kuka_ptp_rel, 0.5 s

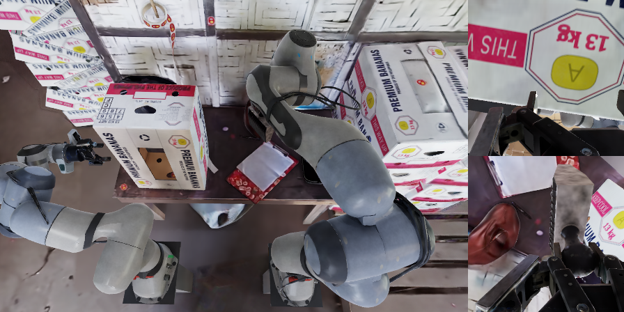R joints 9 -22 3 -126 12 116 -26, 471 -133 543, 16 19 -97, -57 82 7, 36. L joints -102 -68 146 -76 -26 68 -148, 436 535 261, 5 -100 0, 22 1 97, 88. Camera -137 -47 1293, 48 1 -88, 2 -100 0

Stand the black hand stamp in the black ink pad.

R: PTP_REL {A1 -2.46, A2 -0.55, A3 -1.87, A4 -6.62, A5 -0.32, A6 6.35, A7 -0.47}
R: GRIP(0.0)
L: GRIP(88.0)
